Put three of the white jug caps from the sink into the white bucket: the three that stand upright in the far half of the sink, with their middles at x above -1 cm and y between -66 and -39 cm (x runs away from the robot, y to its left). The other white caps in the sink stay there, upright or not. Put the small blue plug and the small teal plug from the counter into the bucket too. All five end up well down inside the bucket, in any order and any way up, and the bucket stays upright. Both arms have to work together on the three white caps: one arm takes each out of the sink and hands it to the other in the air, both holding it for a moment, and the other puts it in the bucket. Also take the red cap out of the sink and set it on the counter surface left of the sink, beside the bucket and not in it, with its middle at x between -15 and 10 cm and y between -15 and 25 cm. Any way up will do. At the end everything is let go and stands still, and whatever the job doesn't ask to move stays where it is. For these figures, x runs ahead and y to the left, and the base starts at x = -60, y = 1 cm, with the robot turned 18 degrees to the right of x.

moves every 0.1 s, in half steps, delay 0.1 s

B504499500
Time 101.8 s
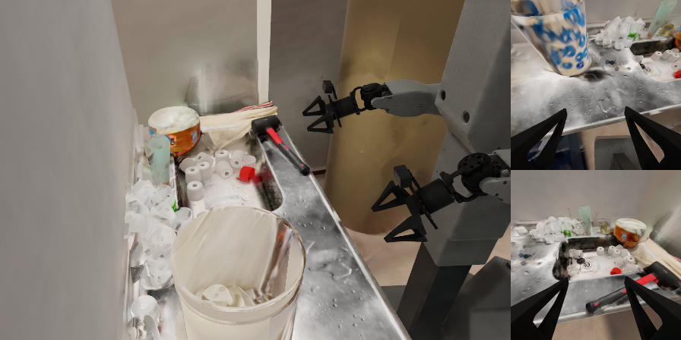C536 R539649522407537494493497600089e697635525 L566646402421561498497499600089e716628412 E500558

B509497502
B514495503
B517494504
B518492504
B518492504
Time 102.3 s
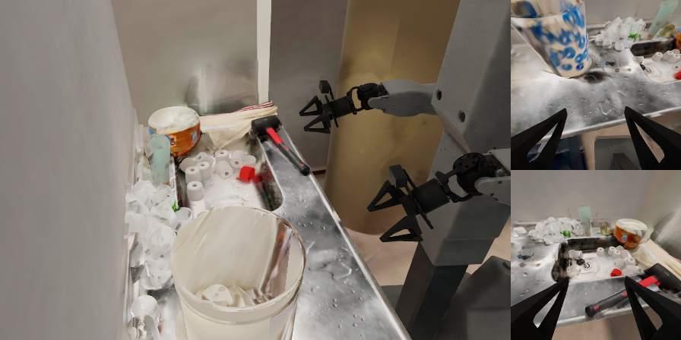C536 R535649522407537494493497600089e694635526 L564646402421561498496499600089e713628412 E500558

B518492504
B518492505
B518492504
B519492504
B519492504
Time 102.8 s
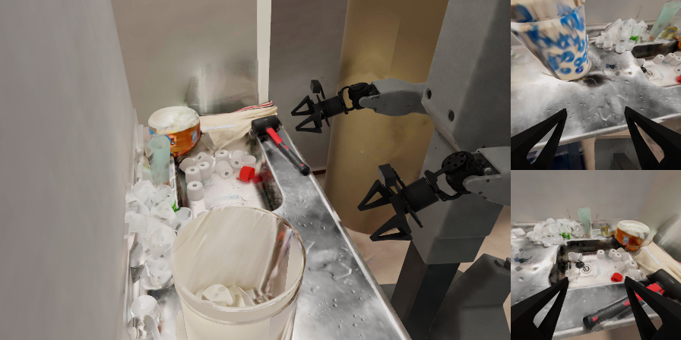C536 R529649523407537493491497600089e688635528 L558646403421561497495499600089e708628415 E500558

B519492505
B518492505
B518492505
B518492504
B518492504
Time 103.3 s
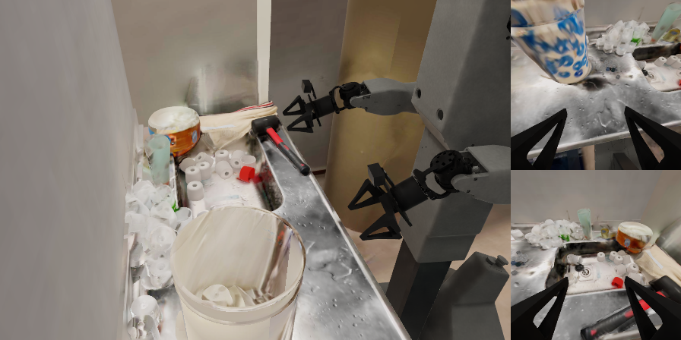C536 R522649523407537492490497599089e681635530 L553646403421561496494499600089e703628417 E500558

B518492504
B518492504
B518492505
B519492505
B519492504
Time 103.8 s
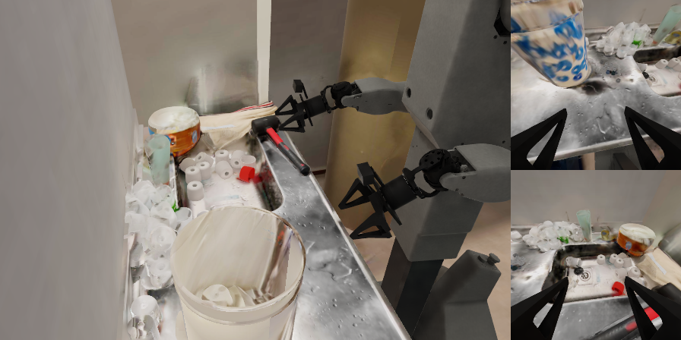C536 R516649523407537491489497599089e674635532 L548646404421561495493499600089e697628419 E500558

B519492504
B518492504
B518492505
B518493505
B518493504
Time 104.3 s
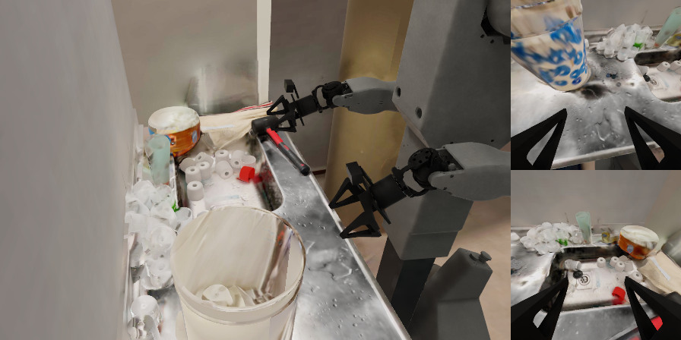C536 R509649523408537490488497599089e667635534 L543646404421561494492499600089e692628422 E500558

B518492504
B518492504
B518492504
B518492505
B519492505
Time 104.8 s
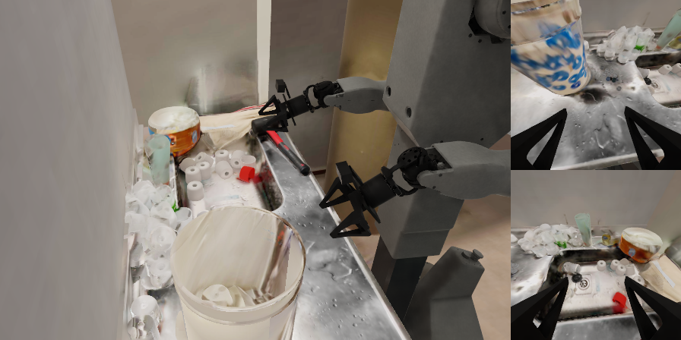C536 R502649523408537489487497599089e661635536 L538646405421561493491499600089e686628424 E500558

B519492504
B519492504
B518492504
B518492504
B518492505
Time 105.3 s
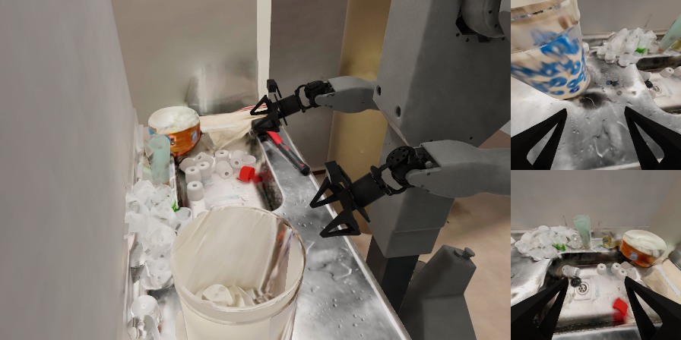C536 R496649523408537488485497599089e654635538 L532646405421561493489499599089e681628426 E500558

B518492505
B518492505
B518492504
B518492504
B518492504
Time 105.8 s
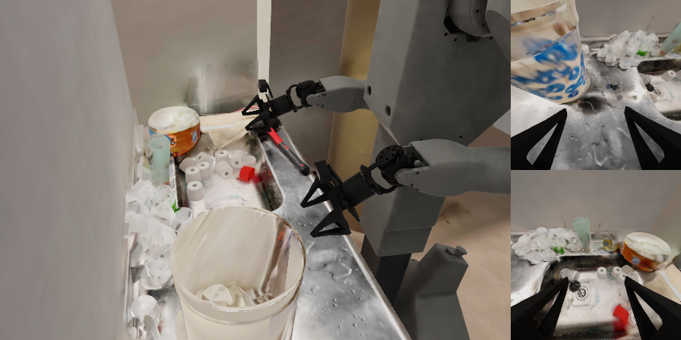C536 R489649523408537486484497599089e647635540 L527646405422561492488499599089e675628428 E500558

B518492504
B518492504
B518492504
B514494503
B509495502
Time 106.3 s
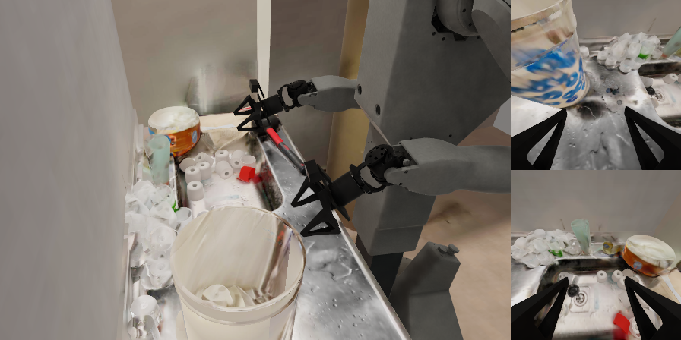C536 R482649523408537485483497599089e641635541 L522646405422561491487499599089e670628430 E500558

B505497501
hold
hold
hold
hold
R499516506505494493475 L495508503500498500460
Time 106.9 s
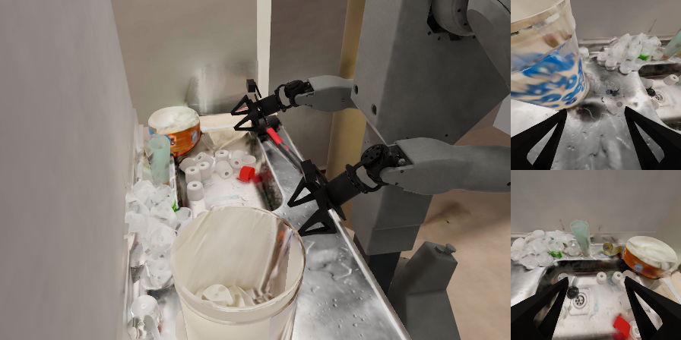C536 R481649523408537485483497598089e638635543 L520646406422561490487499599089e668628431 E500558

R500534512508488485475 L491514507500496498460
R498554524514482478487 L486526514500494498463
R497564534518480474500 L481532517502494498483
R495538521512486486500 L488522512e490506500
R495538521510486485500 L484524512500494498500e486510500
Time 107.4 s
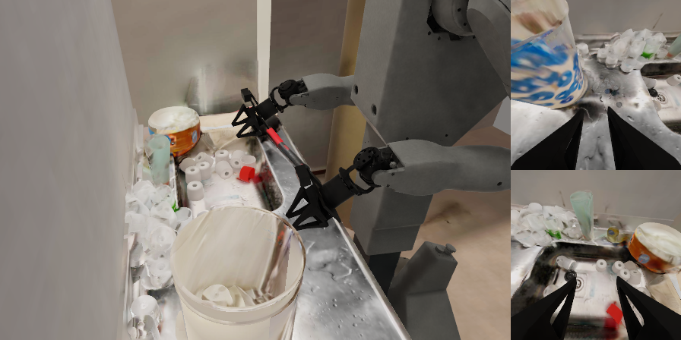C536 R482660527418553479471492595064e634635554 L518652408423563488483498599037e666630434 E500558

R499554522514480478500 L477532515498492498500
R497542520511486481500 L482526513
R494536525513486484500 L481528517502494498500
R499548520514482478500 L477534519500492498500e476512508
R502568529519476471500 L472548522501490496500e470516508
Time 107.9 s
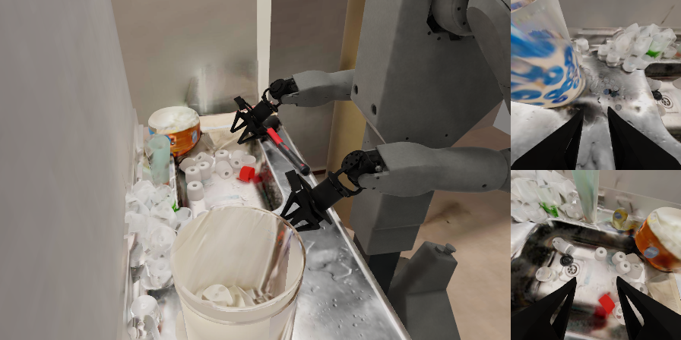C536 R482671531431567474457490589064e625634568 L515659411425564483477500597037e662632437 E500558

R496564538520476473500 L467544529502492498500
R494556538520476475500 L471544520500490498500
R496556536520476473500 L470544522502490498500
R500556536518478473500 L471546528503490496500e467514505
R498554540520478475500 L472544526501490496500e466516495
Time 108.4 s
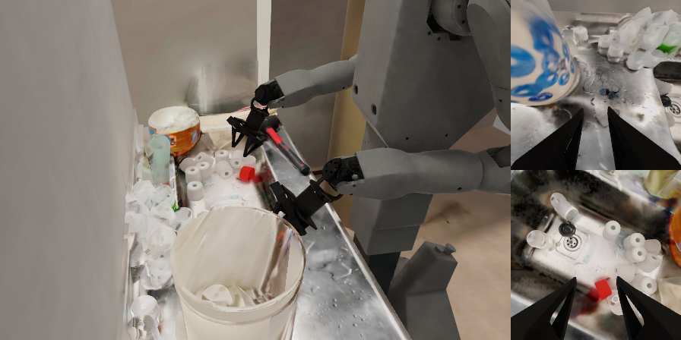C536 R484688537458586473436493577064e609629587 L508670417429567477469499595037e654635442 E500558

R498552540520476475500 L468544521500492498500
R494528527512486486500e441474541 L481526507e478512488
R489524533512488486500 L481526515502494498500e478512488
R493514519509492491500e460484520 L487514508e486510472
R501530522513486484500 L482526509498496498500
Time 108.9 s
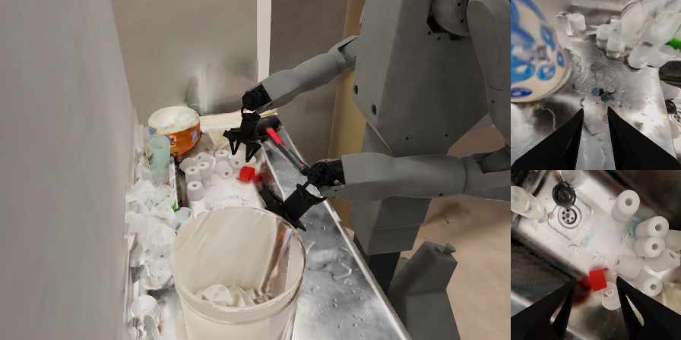C536 R486699543478595479424497565064e593622598 L503679421432568473462499593037e648638441 E500558

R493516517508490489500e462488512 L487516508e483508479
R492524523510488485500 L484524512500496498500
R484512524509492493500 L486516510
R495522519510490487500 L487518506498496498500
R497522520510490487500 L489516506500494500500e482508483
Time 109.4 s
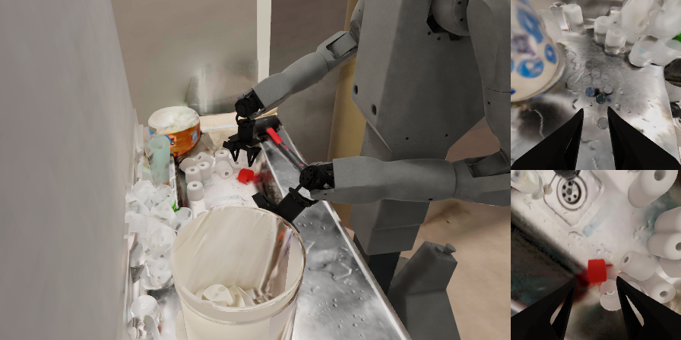C536 R487705546492598484418503557064e583619601 L500684424434569471460500592037e644639438 E500558

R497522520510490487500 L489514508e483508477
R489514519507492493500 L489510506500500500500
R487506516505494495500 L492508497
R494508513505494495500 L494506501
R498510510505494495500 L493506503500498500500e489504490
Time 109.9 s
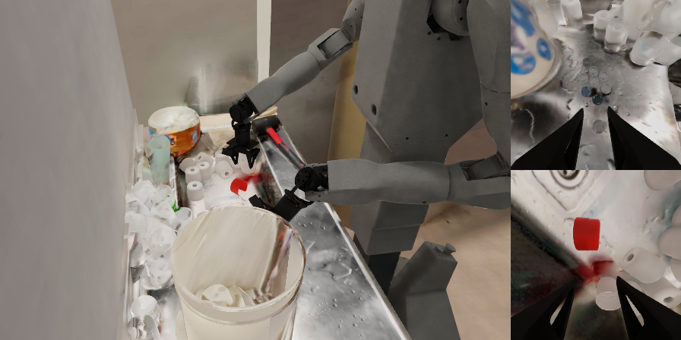C536 R488710549503599490414507551064e575617602 L498687426435570470458500591037e641640437 E500558

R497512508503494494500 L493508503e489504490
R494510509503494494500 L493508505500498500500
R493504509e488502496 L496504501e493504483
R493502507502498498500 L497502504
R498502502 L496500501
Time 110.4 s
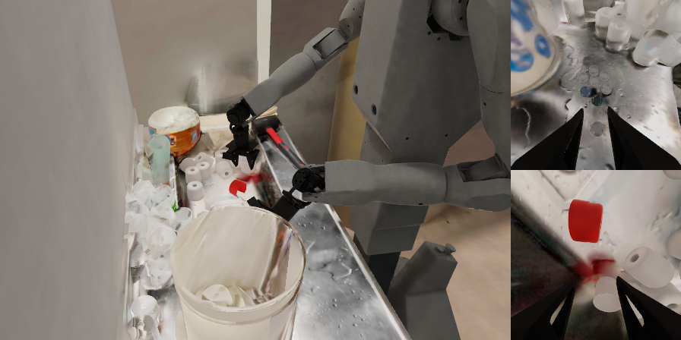C536 R488713551508599493413510547064e572617601 L498688426436570469456500590037e640641436 E500558

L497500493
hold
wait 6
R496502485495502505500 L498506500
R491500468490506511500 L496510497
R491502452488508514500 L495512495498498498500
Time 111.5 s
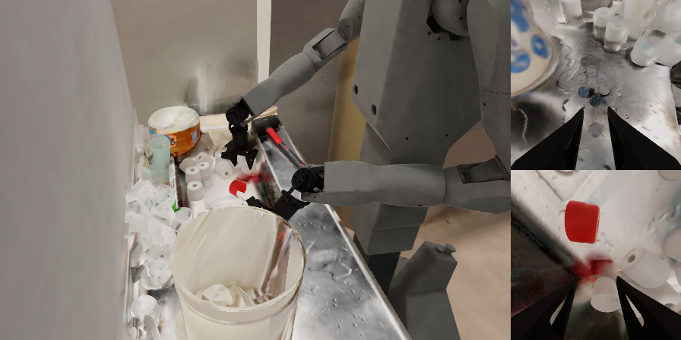C536 R486713550505600492413508548064e572618600 L497689426436570469456500590037e639641434 E500558

R503508444484508512500 L493510495
R505508442484510512500 L490510496
R505508444484510512500 L492510499
R498506447484510514500 L492512499502498500500
R496506447484508514500 L492512499
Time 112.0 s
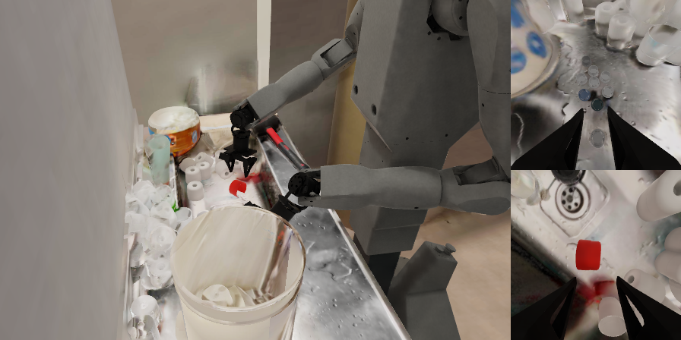C536 R483713538491598480416503554064e580625594 L495692424437570467455502589037e637642433 E500558

R500512451486508510500 L492512499
R501518454489508508500e531532454 L492512501500498500500
R504528476498506502500e516526462 L492510499
R509540493505504495500 L494508501
R507542505507502493500 L494506499
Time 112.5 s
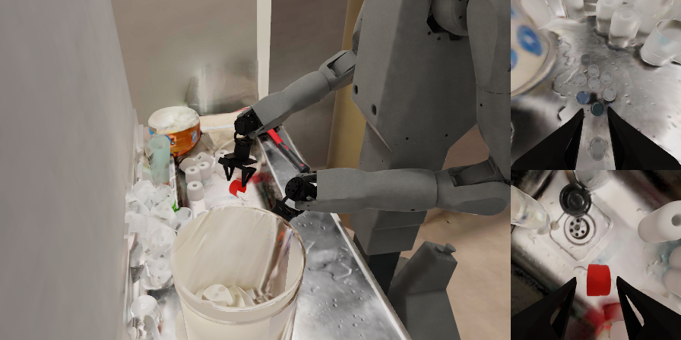C536 R482716527482595473418501558064e585631585 L494695424437570466454502589037e635643434 E500558

R504542513509502495500 L494508499
R514548512509502493500 L494508501
R530552503506500489500 L494508501
R523532497501500492460 L496508501502500500463
R527528506501500492460 L500506502502500498463
